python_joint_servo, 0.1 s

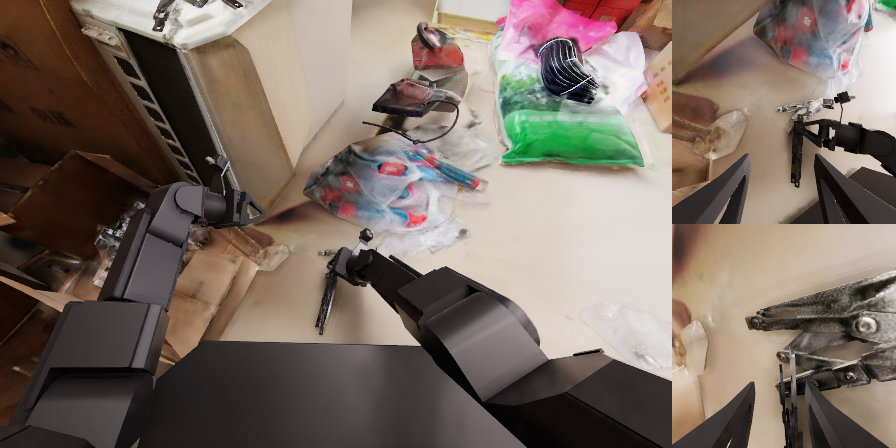R joints -28 -7 28 -13 -59 7 25, 526 13 34, 28 52 -81, -21 -78 -58, 38. L joints 13 -14 0 73 46 -16 -69, 562 199 238, 33 -56 -76, -18 -83 53, 50. Torso joints 307. Base. Camera 220 23 794, 51 -1 -86, 2 -100 2
right.servo_j([-0.485, -0.124, 0.495, -0.229, -1.027, 0.128, 0.443])
right.gripper.move(0.038)
left.servo_j([0.225, -0.244, -0.009, 1.276, 0.802, -0.273, -1.206])
left.gripper.move(0.050)
torso.move(0.307)
base.move(0.000, 0.000, 0.000)

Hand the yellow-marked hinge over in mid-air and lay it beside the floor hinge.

right.servo_j([-0.413, -0.081, 0.495, -0.472, -1.027, -0.030, 0.557])
right.gripper.move(0.040)
base.move(0.000, 0.000, 0.001)
